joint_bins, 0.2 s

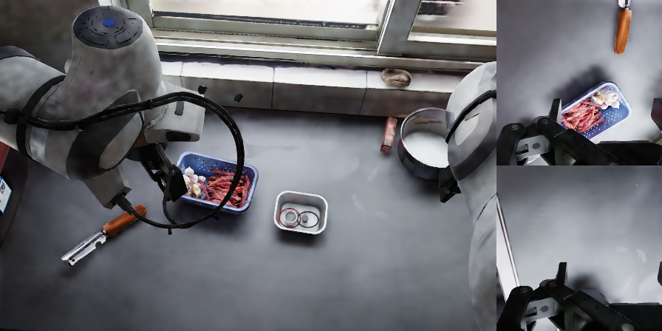R joints -59 -29 47 -151 35 123 -34, 385 -355 200, 1 14 -99, 9 99 14, 88. L joints -23 -20 0 -149 2 129 19, 381 147 228, 2 2 -100, 71 71 3, 88. Camera 3 -32 966, 48 4 -87, 8 -100 0

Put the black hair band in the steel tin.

128 128 128 128 128 128 128 255 129 125 129 126 129 127 130 255
